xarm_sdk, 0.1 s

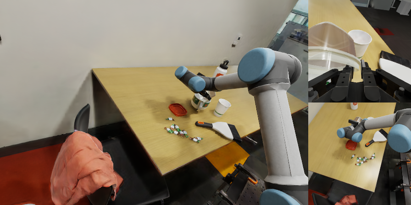R 569 -433 131, -53 -70 -47, -84 51 19, 14. Camera 296 644 661, 42 -71 -56, -71 -64 29
arm.set_servo_cartesian([568.9, -432.5, 130.8, 157.7, -59.2, -101.9])
arm.set_gripper_position(136)

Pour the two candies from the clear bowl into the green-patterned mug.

arm.set_servo_cartesian([571.6, -430.3, 130.4, 157.3, -60.6, -101.0])
arm.set_gripper_position(0)
